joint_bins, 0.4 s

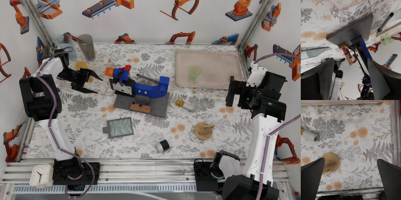R joints -23 54 60 -53 -12 -13, 237 -375 233, 70 -7 -71, -9 -100 0, 95. L joints 9 116 87 -58 36 -52, 387 245 103, 14 -59 -80, 85 -33 40, 60. Camera -172 7 954, 49 -2 -87, -1 -100 2

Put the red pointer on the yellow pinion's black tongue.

128 128 128 128 128 128 255 134 120 116 156 121 143 164
